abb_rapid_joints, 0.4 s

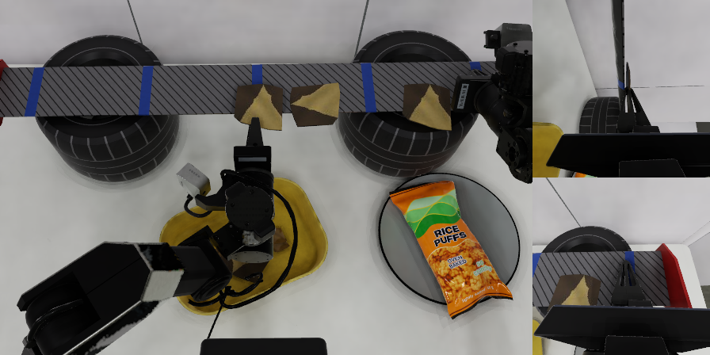R joints 4 110 -85 8 -3 3, 497 -312 171, 84 1 -54, 0 -100 -1, 0. L joints -54 122 -62 -62 54 -89, 409 25 167, 100 2 0, 0 -1 100, 0. Camera 5 -2 851, 42 1 -91, 1 -100 0
T_ROB_R: MoveAbsJ [4.4,110.3,-85.2,8.0,-3.0,2.7], vmax, fine, tool0;
T_ROB_R: g_MoveTo 0.0;
T_ROB_L: MoveAbsJ [-53.6,122.3,-61.6,-61.7,53.9,-88.7], vmax, fine, tool0;
T_ROB_L: g_MoveTo 0.2;

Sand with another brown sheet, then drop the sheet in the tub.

T_ROB_R: MoveAbsJ [4.5,111.2,-84.2,10.0,-3.2,2.8], vmax, fine, tool0;
T_ROB_L: MoveAbsJ [-54.7,120.2,-62.5,-60.0,54.8,-88.3], vmax, fine, tool0;
T_ROB_L: g_MoveTo 0.0;
